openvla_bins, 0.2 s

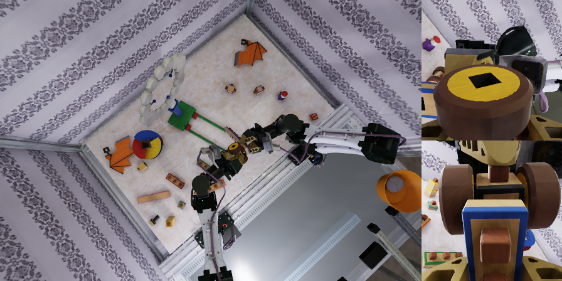R 132 20 734, -89 46 -4, -40 -81 -44, 31. L 102 53 693, 79 -61 9, 34 31 -89, 42. Camera 950, -1 -11 -99

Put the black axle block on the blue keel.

128 128 128 128 128 128 0 128 128 128 128 128 128 0
